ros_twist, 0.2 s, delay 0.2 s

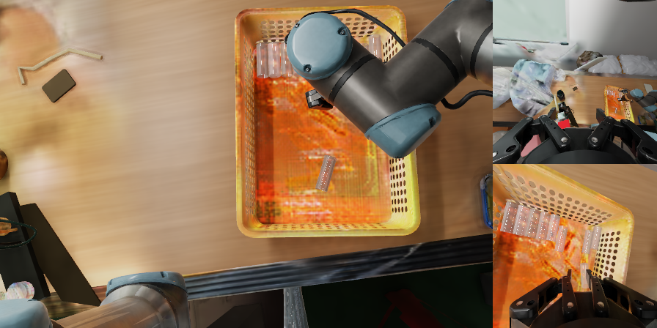R 448 17 49, 2 -21 -98, 6 -97 22, 35. L 258 619 707, 47 -4 -88, 0 -100 4, 88. Camera 220 114 906, 17 12 -98, -14 -98 -15

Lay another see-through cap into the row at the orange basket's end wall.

right_twist: {linear: {x: 0.003, y: 0.005, z: -0.002}, angular: {x: 0.02, y: 0.02, z: -0.03}}
right_gripper: {position: 0.034}
left_twist: {linear: {x: 0.000, y: 0.000, z: 0.000}, angular: {x: 0.00, y: 0.00, z: 0.00}}
left_gripper: {position: 0.088}
